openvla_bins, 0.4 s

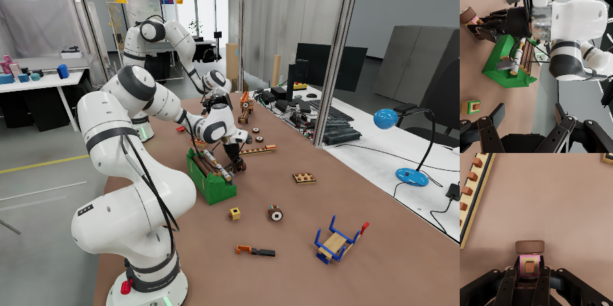R 38 71 1171, 23 77 59, 47 45 -76, 32. L -128 -172 1217, -29 74 -61, -24 -67 -70, 84. Camera 716, 0 -85 -53

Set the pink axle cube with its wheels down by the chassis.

128 128 128 128 128 128 20 128 128 128 128 128 128 243
